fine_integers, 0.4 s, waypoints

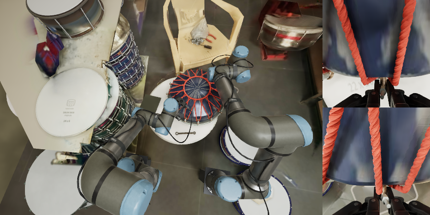R 699 -244 529, -5 10 -99, 77 64 3, 14. L 392 56 525, 13 -6 -99, -62 -78 -3, 14. Camera 108 15 1541, 30 13 -94, 17 -98 -8
69879,-24362,52949,-13001,-27641,-1061,1405,39165,5559,52499,29400,-10345,2183,1402

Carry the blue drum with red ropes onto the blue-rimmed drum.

69887,-24550,57106,-12993,-27609,-1037,35,39167,5344,56552,29398,-10347,2164,0
